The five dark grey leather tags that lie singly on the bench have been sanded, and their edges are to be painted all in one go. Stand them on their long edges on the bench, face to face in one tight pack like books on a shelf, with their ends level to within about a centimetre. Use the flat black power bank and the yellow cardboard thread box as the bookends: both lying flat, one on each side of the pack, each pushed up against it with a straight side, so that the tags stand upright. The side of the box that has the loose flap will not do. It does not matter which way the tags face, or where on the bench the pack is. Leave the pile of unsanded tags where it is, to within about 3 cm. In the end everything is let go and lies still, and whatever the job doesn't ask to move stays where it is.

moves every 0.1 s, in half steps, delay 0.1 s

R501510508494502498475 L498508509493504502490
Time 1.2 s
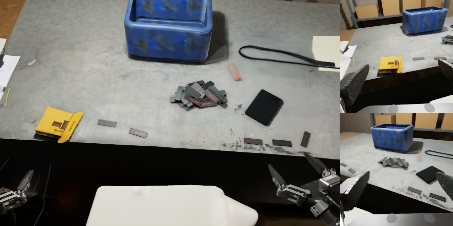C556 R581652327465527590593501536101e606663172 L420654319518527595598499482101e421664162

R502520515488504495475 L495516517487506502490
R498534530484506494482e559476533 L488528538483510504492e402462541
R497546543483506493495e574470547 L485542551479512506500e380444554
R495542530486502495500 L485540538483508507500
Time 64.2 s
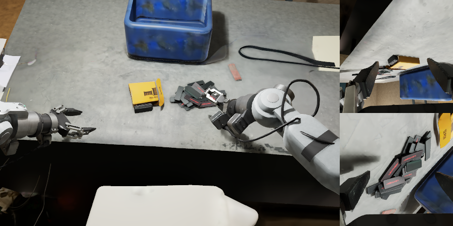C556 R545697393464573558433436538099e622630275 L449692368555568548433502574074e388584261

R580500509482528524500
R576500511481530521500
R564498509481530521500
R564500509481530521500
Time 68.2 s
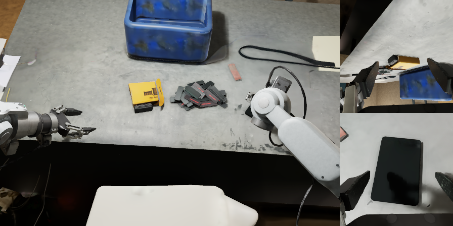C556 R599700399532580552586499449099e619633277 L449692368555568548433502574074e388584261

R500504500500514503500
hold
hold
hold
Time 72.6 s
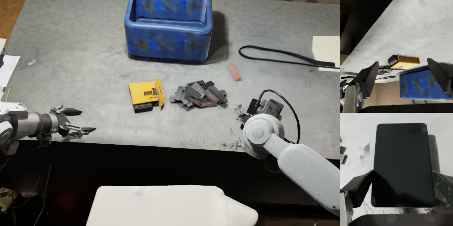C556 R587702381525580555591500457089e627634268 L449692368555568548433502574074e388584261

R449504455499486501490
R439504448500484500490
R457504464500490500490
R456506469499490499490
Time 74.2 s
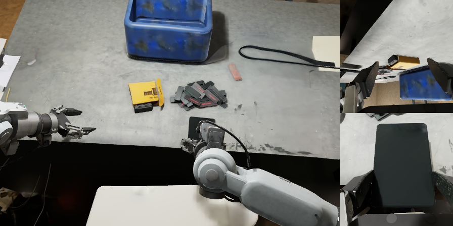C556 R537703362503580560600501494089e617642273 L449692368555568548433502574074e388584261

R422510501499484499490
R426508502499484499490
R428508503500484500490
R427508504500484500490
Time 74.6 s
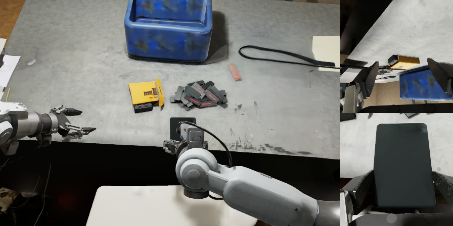C556 R522704362497580560600500504089e610644279 L449692368555568548433502574074e388584261

R434508505499486501490
R434508508500486500490
R433510510500484500490
R438510504499486499490
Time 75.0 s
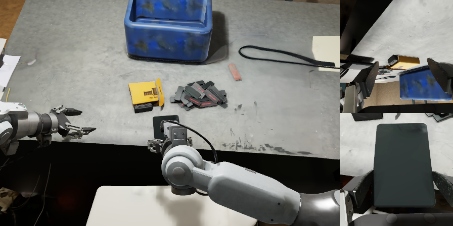C556 R509705364491580560599501514089e603645283 L449692368555568548433502574074e388584261

R442510508499488499490
R440512511500488500490
R451510507500492500490
R477518511
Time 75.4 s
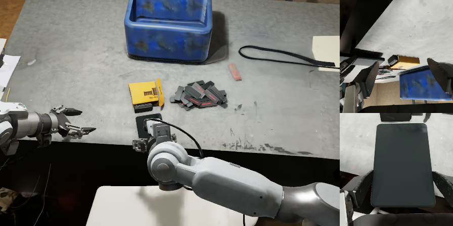C556 R497706365486580558597501523089e596645287 L449692368555568548433502574074e388584261

R490522515
R495522517e491488510
R492518515e491486513
R492510515
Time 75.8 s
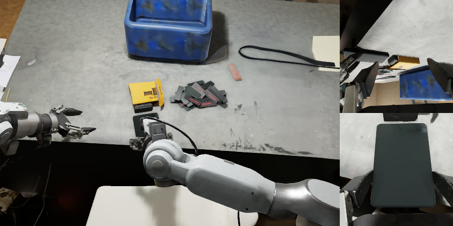C556 R495709368486580558597501523089e593645288 L449692368555568548433502574074e388584261

R494508513
R494504513
R494504513
R494504510
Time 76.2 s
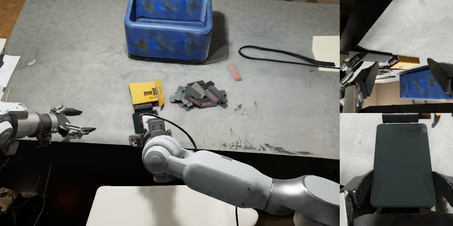C556 R494710372486580558597501523089e591644290 L449692368555568548433502574074e388584261

R494504510e494484510
R493504507e495482512
R496504507
R495504506
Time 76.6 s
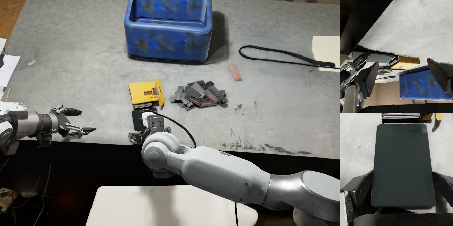C556 R494710374486580558597501523089e590641291 L449692368555568548433502574074e388584261

R493504505
R494504500
R496504499
R497504497
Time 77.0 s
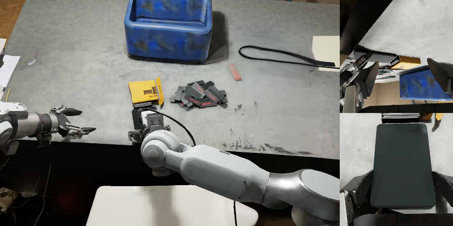C556 R493710375486580558597501523089e589641292 L449692368555568548433502574074e388584261

R497504497
R497504497
R497504497
R497504497
R498504496
R498504496
R498504496
R500502497
R500502497
R500502497
R500502497500500500514
R500502497500500500511
R499490501500500500509
R501472508
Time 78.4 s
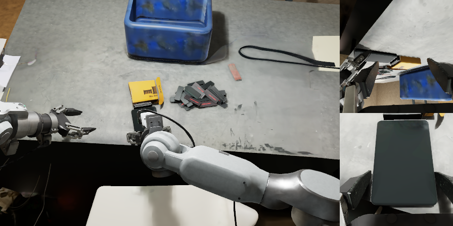C556 R493711374485580558597501524098e589641292 L449692368555568548433502574074e388584261

R500446516
R500430518e504462517
R500420521e503458518
R504422522
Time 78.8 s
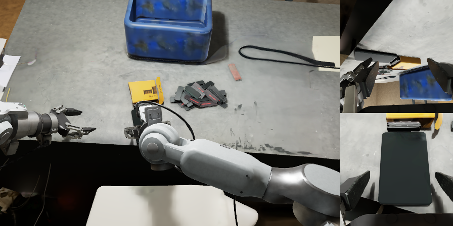C556 R492702375485581557597501524099e589637294 L449692368555568548433502574074e388584261

R503436518
R503444518
R502462513
R502472510e504468511
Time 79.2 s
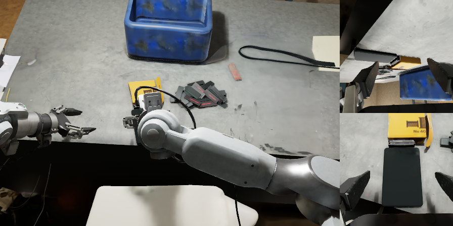C556 R492692377485580558597501524099e589632296 L449692368555568548433502574074e388584261

R502484507e503472508
R506488508
R506494505
R506494505
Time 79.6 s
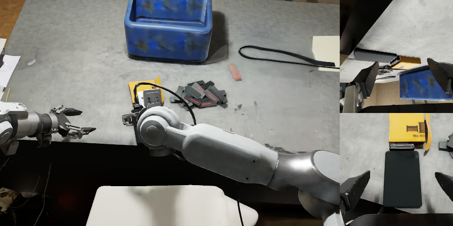C556 R491690378485580558597501524099e589628297 L449692368555568548433502574074e388584261

R505494507
R505494507
R504496504
R504498504
R503498503
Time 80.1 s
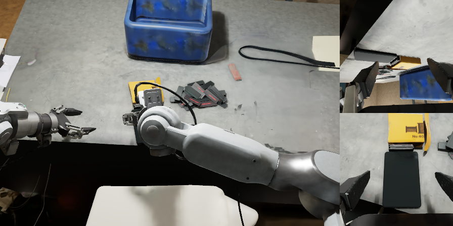C556 R492690378485580558597501524099e589628297 L449692368555568548433502574074e388584261

hold
hold
hold
hold
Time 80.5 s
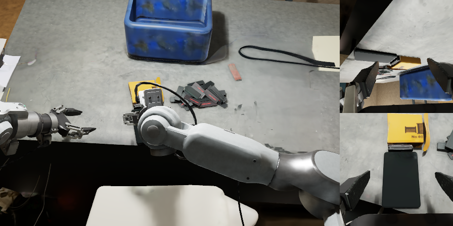C556 R492690378485580558597501524099e590628297 L449692368555568548433502574074e388584261

hold
hold
hold
hold
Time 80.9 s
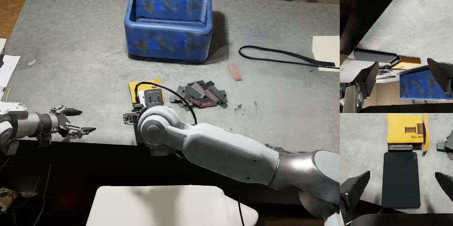C556 R492689378485580558597501523099e590628297 L449692368555568548433502574074e388584261

hold
hold
hold
hold
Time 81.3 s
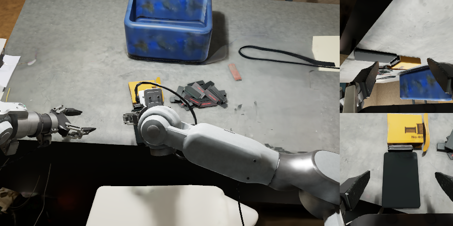C556 R492689378486580558597501523099e590628297 L449692368555568548433502574074e388584261

done
